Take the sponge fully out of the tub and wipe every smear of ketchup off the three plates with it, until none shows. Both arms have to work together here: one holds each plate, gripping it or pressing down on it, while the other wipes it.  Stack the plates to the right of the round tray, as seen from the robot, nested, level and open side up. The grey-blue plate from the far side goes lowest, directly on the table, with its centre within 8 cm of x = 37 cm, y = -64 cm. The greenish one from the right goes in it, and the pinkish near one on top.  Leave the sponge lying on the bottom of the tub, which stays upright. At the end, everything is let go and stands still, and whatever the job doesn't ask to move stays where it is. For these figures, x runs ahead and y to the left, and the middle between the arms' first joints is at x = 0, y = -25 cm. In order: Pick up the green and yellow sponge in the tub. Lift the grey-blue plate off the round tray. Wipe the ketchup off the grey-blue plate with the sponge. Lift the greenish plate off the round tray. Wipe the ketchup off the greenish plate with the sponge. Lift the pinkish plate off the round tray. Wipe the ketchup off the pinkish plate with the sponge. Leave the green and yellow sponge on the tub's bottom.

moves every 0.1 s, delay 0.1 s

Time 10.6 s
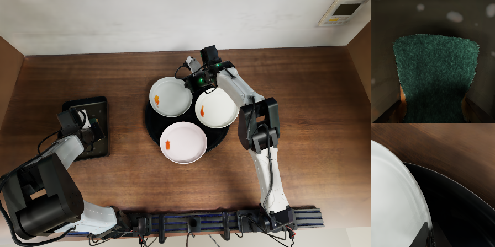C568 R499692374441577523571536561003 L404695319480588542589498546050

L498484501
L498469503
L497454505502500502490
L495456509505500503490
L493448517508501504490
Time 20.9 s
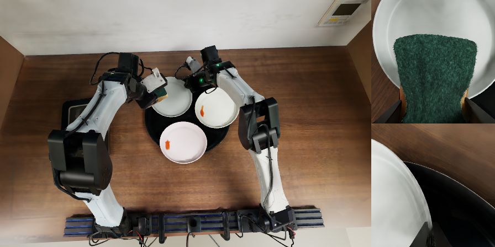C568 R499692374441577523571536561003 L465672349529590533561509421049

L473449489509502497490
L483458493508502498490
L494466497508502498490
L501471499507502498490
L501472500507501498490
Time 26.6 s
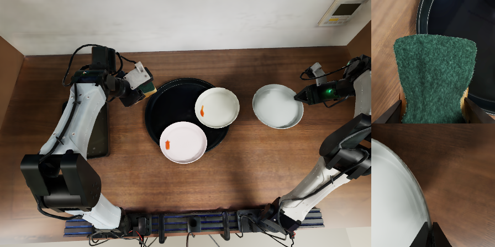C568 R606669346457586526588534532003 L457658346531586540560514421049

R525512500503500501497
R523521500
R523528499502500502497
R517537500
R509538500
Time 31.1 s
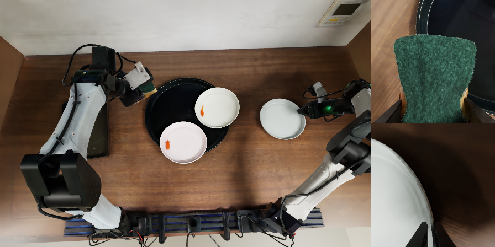C568 R620693343459587528589532531013 L457658346531586540560514421049

R495506502501500504500
R495506501500500504500
R495506501500500504500
R495501501501500504500
R495496502501500504500
R500482505501500503506
R504468508501500503506
R513452517504500501500
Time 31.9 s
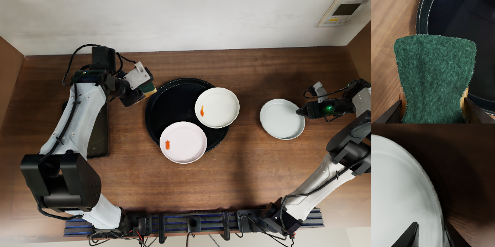C568 R619690342457587526589535530024 L457658346531586540560514421049

R517446518504500501500
R496456514504501500500
R475467511505503498500
R458477504503504498500
R448473503503504498500
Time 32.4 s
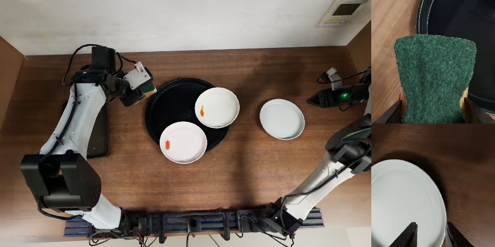C568 R619675346459587527590533529025 L457658346531586540560514421049

R448473502502505498500
R465481500501505500500
R468487498500506500500
R465489498500506499500
R456485497500506499500
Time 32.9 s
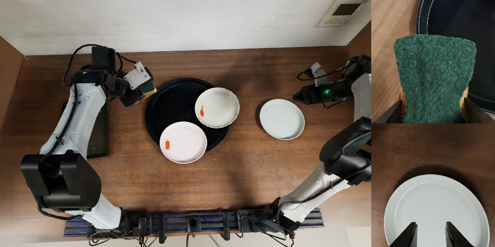C568 R603669346465589530592528527025 L457658346531586540560514421049

R465483500501505500500
R466483500502506500500
R465487499501506499500
R456487497500506498500
R466487499501505499500
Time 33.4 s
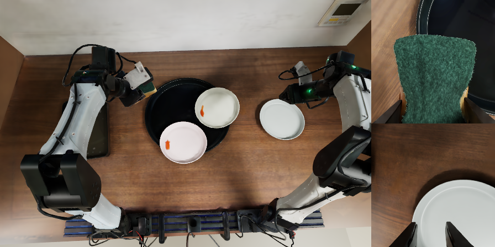C568 R588666345469590531594524523025 L457658346531586540560514421049

R468486498501506499500
R466488498501506499500
R458487497501506498500
R467488498501505499500
R469490498501506499500
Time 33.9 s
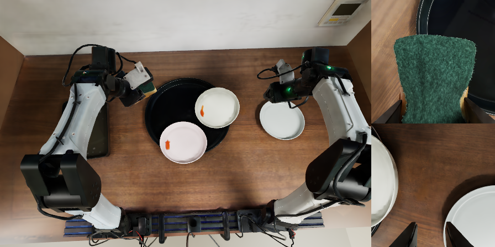C568 R573663345474591533596520521025 L457658346531586540560514421049

R467492499501507499500
R461493498501506499500
R469492498501506499500
R482501500501506500500
R491509502502505500500
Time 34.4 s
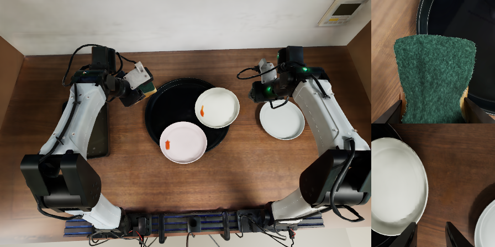C568 R560662345478591534597517517025 L457658346531586540560514421049

R492513501501503501500
R491512499
R491509500
R491508500
R491508500
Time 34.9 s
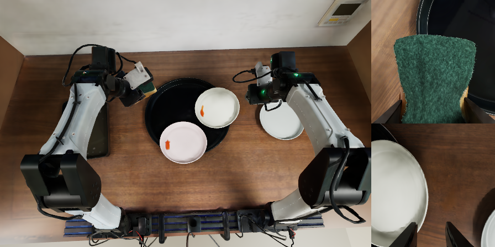C568 R559666346480591536598516514025 L457658346531586540560514421049

R491509501
R492511500
R492511500499501501500
R493510499
R493508499
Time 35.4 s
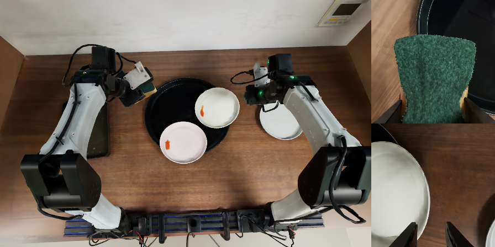C568 R558668346480591537598516514025 L457658346531586540560514421049

R494507499
R495507499
R495507499
R494506499
R494506500 L500500500499500500504
R494506500
R494506500 L500500501500500500490
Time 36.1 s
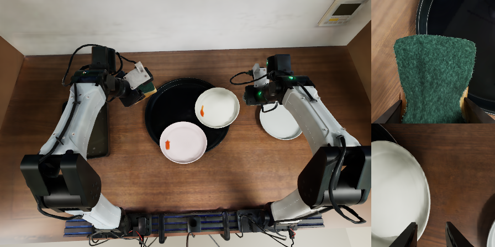C568 R558669346480591537598516513025 L457658346531586539560514421049

R494506500
R494506500 L500502500
R495506499 L500502500500500500504
R497505499 L500502500500500500490
R499503499 L500503500500500500493
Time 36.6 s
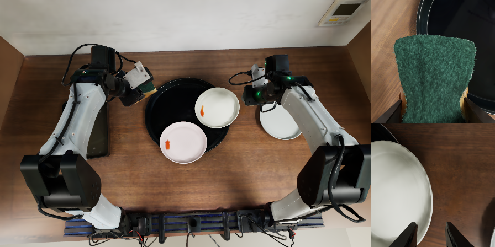C568 R557669346480591537598516513025 L457657346531586540560514421049

L500502500500500500493
R499502500 L500502500500500500493
R499502500 L500502500
L500502500
R499502500 L500502500
L500502500
L500503499
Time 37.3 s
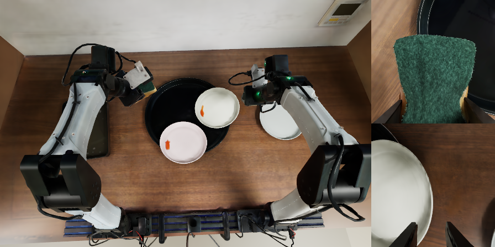C568 R557670346480591536598516513025 L457657346531586540560515421049

L500503499
L500503498
L500503498
L500503498
R498510502 L515506498498501498490
R495520506500500499500 L529508498498502496490
R494524505 L540510497497502495504
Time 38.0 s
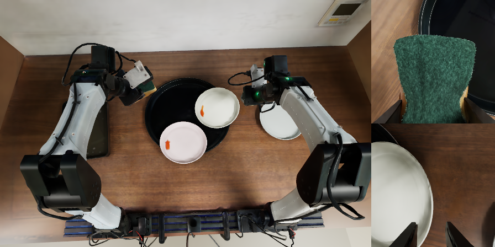C568 R556671347480591537598516513025 L458657347532585541560516421049

R496522503 L549514495495503493500
R498516503499500498500 L549518493493502493490
R500513504 L547521493492501493490
R499514503 L547526493491501493490
R500514503 L548530494491501493504
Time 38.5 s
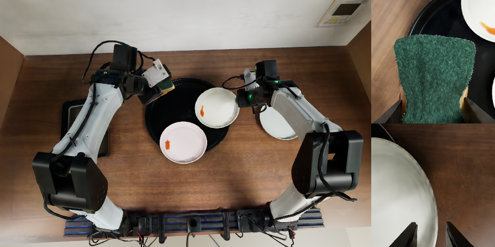C568 R553680349480591536598516514025 L476655348540582542556514419049

R501510501 L533530493490500495500
R500509502 L533530492490500495490
R500510503 L536529493491501495490
R499513503 L545530493490502495504
R500511501 L535529491490501496500
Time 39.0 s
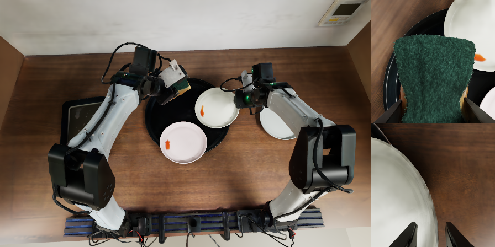C568 R553685350480591536598516514025 L490658348547579539555509417049

R501505500 L535526495491501496490
L538520498494501495490
R502499501 L545522498493502495490
R502499501 L536518498494501496504
R502499501 L536516500495501495500
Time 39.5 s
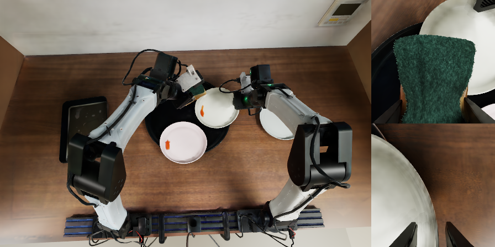C568 R552687350480591535598516514025 L505663346553578533552501415049

R502499501 L538516502496501495490
L542519501495501495490
L536520497494501496504
L524525498494500497500
L515527500496500498490
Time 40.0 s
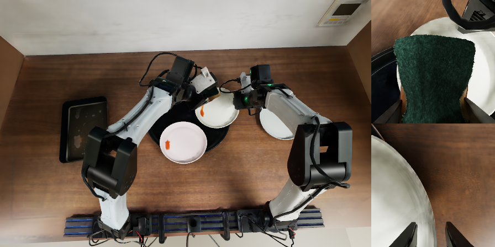C568 R553687350481592535598515514025 L517666346558575531550497413049

L511530500496500500490
L509534495494500501504
L508536492493500501500
L507536491493500502490
L506537490492501502490
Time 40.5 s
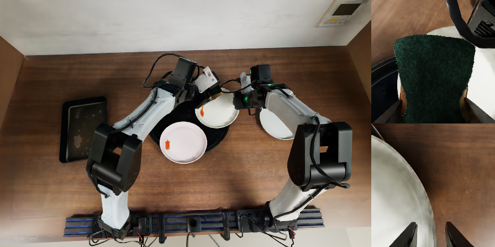C568 R553687350481592535598515514025 L520669349560572533550498414049

L506537489493501502504
L505537489493501502500
L505536489493501502490
L505533489492501502490
L504531489492501503504
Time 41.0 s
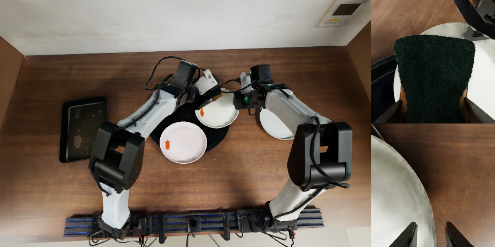C568 R553687350481592535598515514025 L521672349561572533550497413049

L504528489493500502500
L504527489493500502490
L504527489493500502490
L503526489493501503504
L503526489493501503500
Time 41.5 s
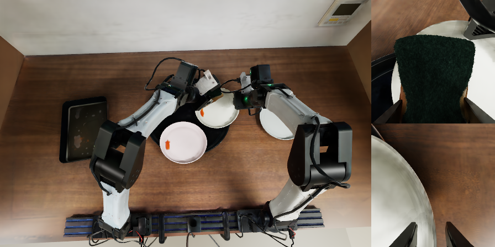C568 R553687350481592535598515514025 L521673349561572533550497414049

L503526490494501502490
L504526490494501502490
L503526490494501503504
L503526489493501503500
L503526489494501503490
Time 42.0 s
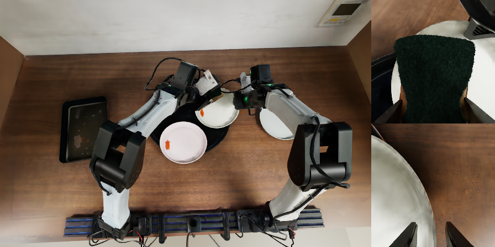C568 R553687350481592535598515514025 L521673349561572533550497414049

L503526490494501502490
L503526490494501503504
L503526489494501503500
L503526489494501503490
L503526489494501503490
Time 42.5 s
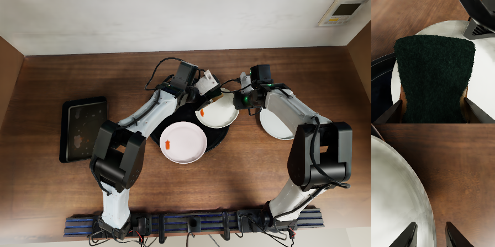C568 R553687350481592535598515514025 L521673349561572533550497414049

L503526490494501503504
L503526490494501503500
L502523491494500502490
L501520492495500502490
L501518493495500502504
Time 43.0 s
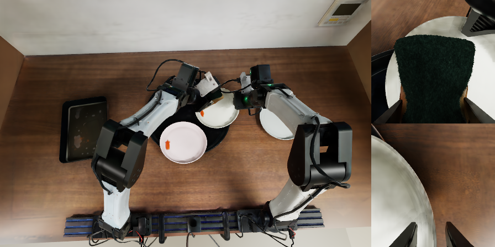C568 R553687350481592535598515514025 L521675348561573531550496413049

L501518493495500502500
L501517494496500502490
L501517494496500502490
R500499500500500500475 L503528494495500502504
R500499500500500500475 L505539495496500502500
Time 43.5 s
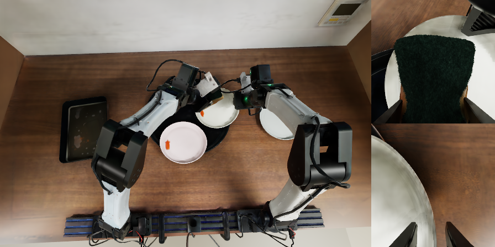C568 R553687350481592535598515514016 L522675348561573531550496413049

R499499500500500500493 L506546493495500502490
L505548490494500503490
L504543491494499502504
L504538492495499502500
L502531492495499502490
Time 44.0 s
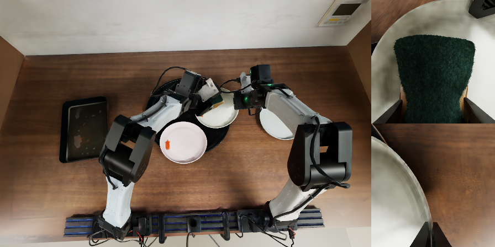C568 R553687350481592535598515514003 L524685348561573531549495413049

L501530491495499503490
L501529492496499502504
L501529493496499502500
L500529492495499503490
L500525492495499503490
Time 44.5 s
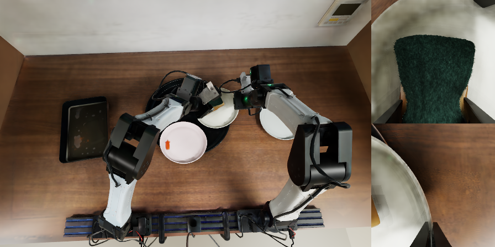C568 R553687350481592535598515514003 L525690348562573530549495413049

L500521493496499503504
L500519493497499503500
L500519493497499503490
L499517494496499503490
L498514495496499503504
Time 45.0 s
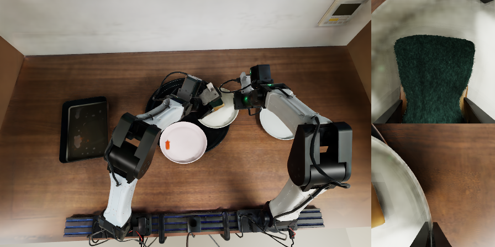C568 R553687350481592535598515514003 L525691348561573530549495413049

L498511496496499503500
L498509498497499502490
L499508498497499502490
L499508499497499502504
L499507499497499502500
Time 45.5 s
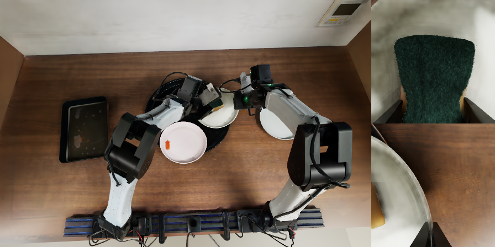C568 R553687350481592535598515514003 L525692347561574529549494413049

L499507499498499502490
L499507500
L500507500498499502504
L500507500
L499507500498499502490
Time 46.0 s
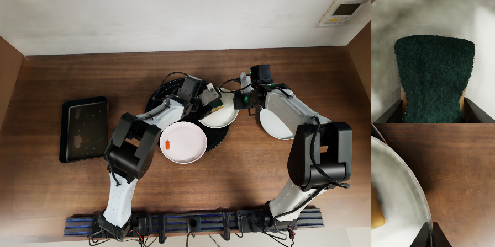C568 R553687350481592535598515514003 L525692347561574529549494413049

L500507500
L500507500498499502504
L500507500
L500507500498499502490
L500507500
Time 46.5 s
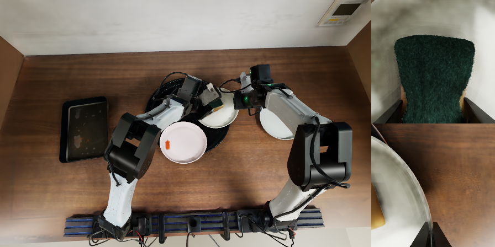C568 R553687350481592535598515514003 L525692347561574529549494413049

L500507500498499501504
L500507500
L500507500498499501490
L500507500
L500507500498499501504
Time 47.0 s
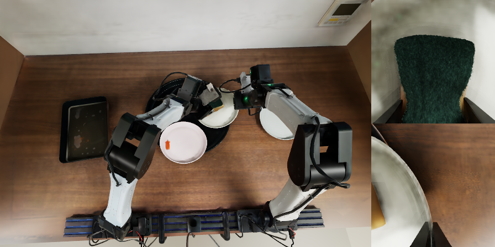C568 R552687350481592535598515514003 L525692347561574529549494413049

L500507500
L500507500499499501490
L500507500
L499507499499500502504
L499507500
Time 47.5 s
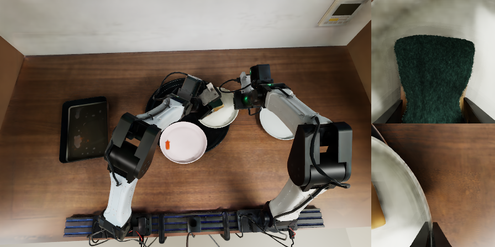C568 R552687350481592535598515514003 L525692347561574528549493413049

L499506500499500501490
L500506500
L499507499500500501504
L498509492
L496511484
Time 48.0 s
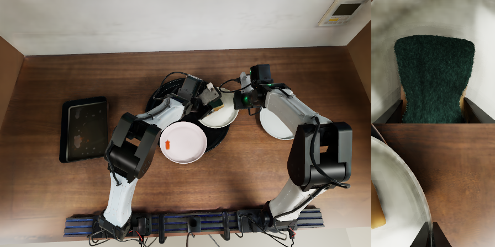C568 R553687350481592535598515514003 L525692347561574528549493413049

L499512477499500502490
L503511472497500503490
L499511482496500504504
L495512493496501503500
L495511504496501503500
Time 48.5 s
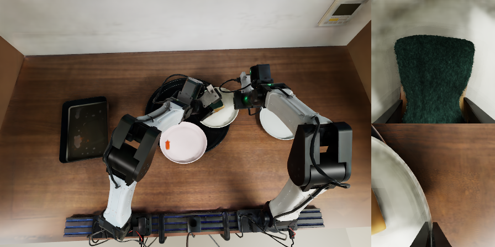C568 R553687350481592535598515514003 L525691346561573531551495414049

L497509514497501502490
L502509519
L501509522500502501504
L496511508
L491513493
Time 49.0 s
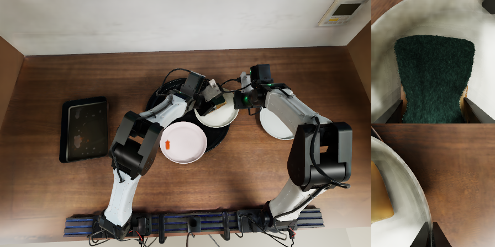C568 R553687350481592536598515513003 L527691351561574528550491414049

L489513481500500502490
L488514471499500503490
L491514465497500505504
L496513464497500505500
L495513477497500504500
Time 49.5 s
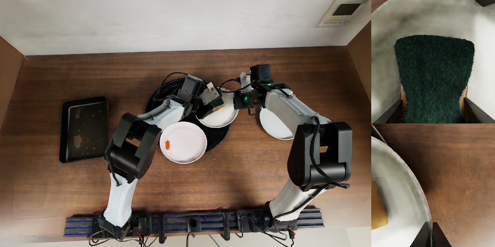C568 R552687350481592535598515513003 L526691347562572531550494413049

L492513488496500504490
L493512498496501503490
L494511506497501503504
L494496505497501502500
L494481503
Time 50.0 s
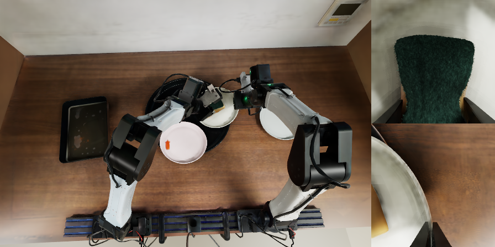C568 R552687350481592535598515513003 L526691345560575528550492414049

L494481502501501501490
L492468503503501500490
L489453503504501499504
L488439504505501499500
L493443509508501497500
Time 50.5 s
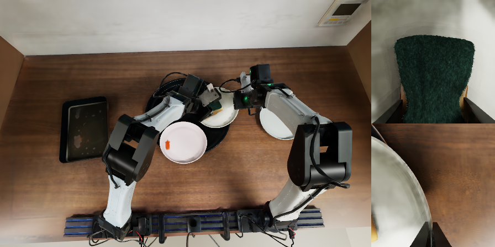C568 R552687350481592535598515513003 L522689342556580521551487415049

L486446506509501497490
L474454497506501499490
L464458490504501500504
L472467492504502500500
R501492500 L471476487503503501500
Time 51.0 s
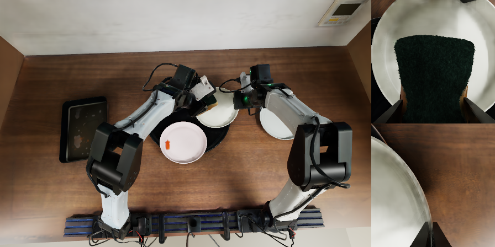C568 R552687350481592535598515513003 L515675342555580524552489416049

R501483500 L468483481501503502490
R501475501 L460483477499502502490
R500474505 L469480485502502501504
R503464509505501502497 L470480485503503501500
R508458507504502503497 L468482481501503502500
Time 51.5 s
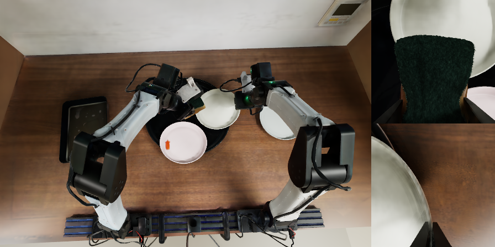C568 R553684348483593532598513514003 L502672336551583520554488416049

R510453506504501503497 L460483477500503502490
R509460508505502504497 L470483485502503501490
R517471506505501505497 L470484484502503501504
R525481500503501506497 L469485480501503502500
R533485497501501507497 L461485476500503502500
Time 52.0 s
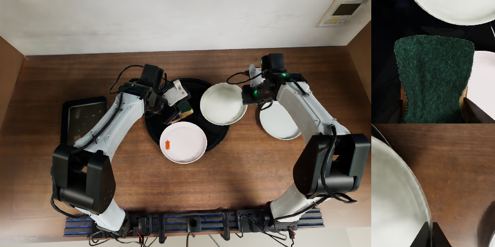C568 R559674348484593534598513513003 L489669329547587516554486417049

R523486498502500507497 L471485483502503501500
R521487499503499508497 L471486483503503501500
R523488498503499508497 L469488479501503502500
R530489495502499508497 L461487476500503503500
R522489497502499507497 L471488483502503502490
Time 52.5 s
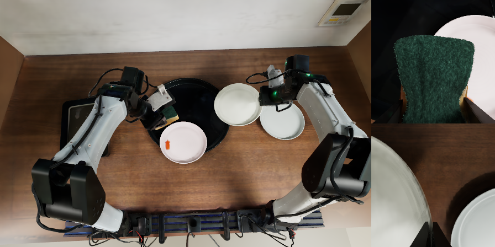C568 R574673346481593533598516510003 L476666322543589511556483419049

R520489499503498507497 L471489483502504502490
R523490500503499508497 L468490479501504503504
R530491500503499509497 L460489477500503504500
R523493502503500508497 L470490483502503504500
R523497502502499508497 L483493490504504503500
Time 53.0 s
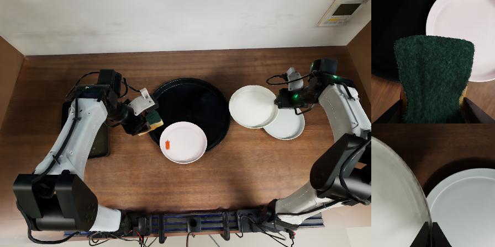C568 R588671343479592534598520509003 L463662315541591507557481420049

R526502499500499509497 L493495494504504502500
R532503499500499509497 L496495494504503501500
R537503499501499509497 L496495495503502501500
R536502500502499509497 L496495494503502501500
R535502500502499509497 L496495495503501501500
